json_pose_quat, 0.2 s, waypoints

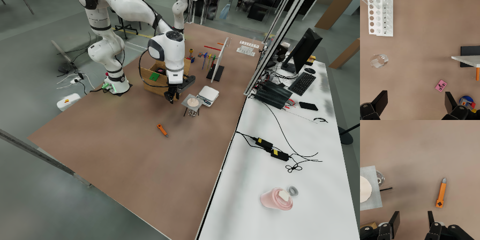R 575 -628 255, 5 -2 -100, -21 -98 1, 50. L 592 545 464, 0 -6 -100, 7 -100 6, 88. Camera 847 -1159 868, -23 55 -81, 88 47 7
{"right": {"position": [0.575, -0.628, 0.255], "rotation": [0.006, 0.994, -0.107, 0.023], "gripper": 0.050}, "left": {"position": [0.592, 0.545, 0.464], "rotation": [0.028, 0.999, 0.036, -0.002], "gripper": 0.088}}

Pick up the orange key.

{"right": {"position": [0.561, -0.672, 0.174], "rotation": [-0.002, 0.986, -0.168, 0.012]}}
